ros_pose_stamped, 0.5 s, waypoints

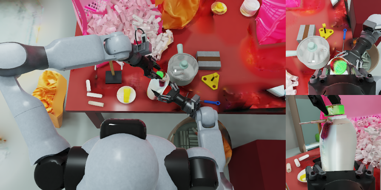R 437 -116 116, 64 75 -17, 75 -66 -9, 79. L 433 -124 243, 2 -59 -81, -100 -2 -1, 42. Camera -39 -33 1208, 36 -1 -93, 0 -100 1
right_pose: {position: {x: 0.4366, y: -0.1163, z: 0.1159}, orientation: {x: -0.709, y: -0.288, z: -0.571, w: 0.298}}
right_gripper: {position: 0.0788}
left_pose: {position: {x: 0.4334, y: -0.1241, z: 0.2434}, orientation: {x: 0.677, y: -0.668, z: 0.223, w: 0.215}}
left_gripper: {position: 0.0415}

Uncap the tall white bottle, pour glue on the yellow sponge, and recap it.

right_pose: {position: {x: 0.4366, y: -0.1159, z: 0.1141}, orientation: {x: -0.711, y: -0.289, z: -0.568, w: 0.296}}
right_gripper: {position: 0.0385}
left_pose: {position: {x: 0.4363, y: -0.1232, z: 0.2443}, orientation: {x: 0.460, y: -0.833, z: 0.148, w: 0.269}}
left_gripper: {position: 0.0000}
